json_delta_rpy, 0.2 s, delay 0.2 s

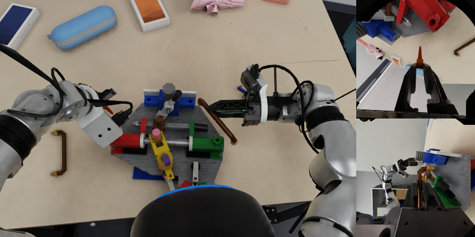R 326 -83 166, 14 99 -9, 11 -11 -99, 10. L 368 150 167, 50 -12 -86, -39 85 -35, 13. Camera 37 23 696, 46 -5 -89, -11 -99 0

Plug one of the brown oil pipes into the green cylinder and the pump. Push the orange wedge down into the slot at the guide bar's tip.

{"right": {"position": {"x": 3.8, "y": 6.6, "z": -5.1}, "rotation": {"roll": 2.9, "pitch": 3.0, "yaw": -1.5}, "grip": 0.00}, "left": {"position": {"x": -6.5, "y": -14.5, "z": -0.6}, "rotation": {"roll": 4.6, "pitch": -4.0, "yaw": -5.4}, "grip": 0.00}}
